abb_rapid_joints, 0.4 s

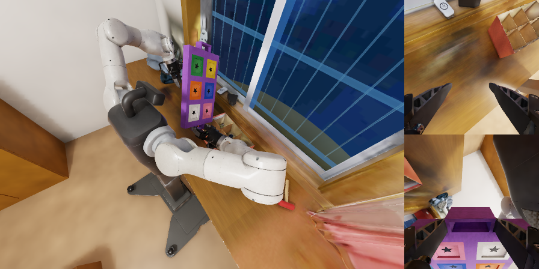R joints 57 -29 -98 -127 -77 24 -56, 234 -67 288, -3 100 -8, -86 1 51, 76. L joints -61 -58 95 -87 -97 25 -56, 429 326 250, 7 -31 -95, -70 -69 17, 82. Camera -110 -435 913, 41 40 -82, 70 -71 0
T_ROB_R: MoveAbsJ [57.3,-29.4,-98.0,-127.4,-76.6,24.0,-55.9], vmax, fine, tool0;
T_ROB_R: g_MoveTo 76.1;
T_ROB_L: MoveAbsJ [-60.7,-57.5,94.8,-86.9,-97.1,24.6,-55.7], vmax, fine, tool0;
T_ROB_L: g_MoveTo 81.7;

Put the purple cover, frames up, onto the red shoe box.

T_ROB_R: g_MoveTo 35.6;
T_ROB_L: MoveAbsJ [-60.2,-63.0,103.5,-87.3,-88.2,24.2,-52.0], vmax, fine, tool0;
T_ROB_L: g_MoveTo 82.4;
